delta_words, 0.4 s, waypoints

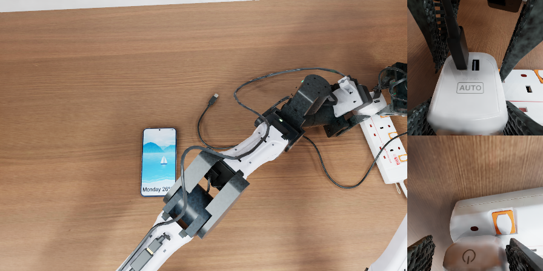R 405 859 412, -28 95 10, -5 9 -99, 57. L 354 867 398, 92 30 25, 26 0 -96, 50. Camera 906, 0 93 36, 100 0 0

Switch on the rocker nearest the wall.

R right 3 down 2 away 4 cw 1 tipleft 1 close 1 L left 5 down 29 near 5 tipnear 3 tipleft 3 close 14
